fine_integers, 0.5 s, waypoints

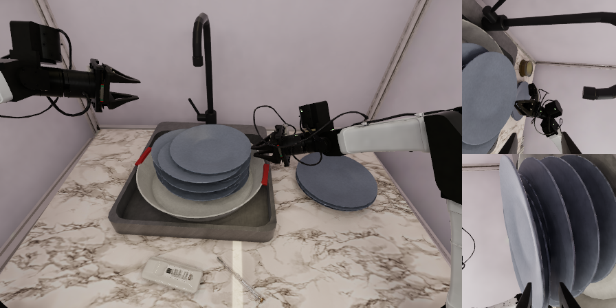R 446 -79 138, 23 89 -40, -15 -37 -92, 23. L 453 236 320, 55 -77 -33, 17 -28 95, 38. Camera -79 1 563, 77 -1 -64, 0 -100 2
44605,-7879,13750,-19573,3018,-1335,2346,45326,23620,31994,18415,5673,4327,3807

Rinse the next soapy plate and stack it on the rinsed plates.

45005,-5672,13736,-19501,2511,-1173,2452,45322,23620,31990,18413,5650,4312,3814
